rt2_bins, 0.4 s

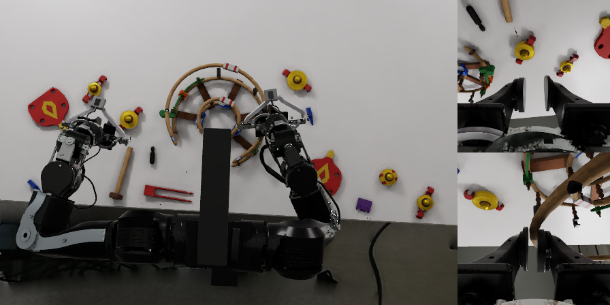R 343 -89 149, 64 16 -75, -17 98 6, 10. L 273 314 148, 45 -9 -89, 21 98 1, 25. Camera 10 -17 1560, 15 1 -99, 7 -100 0

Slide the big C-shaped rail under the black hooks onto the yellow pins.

0 113 126 116 122 140 107 255 128 128 128 128 128 128 176
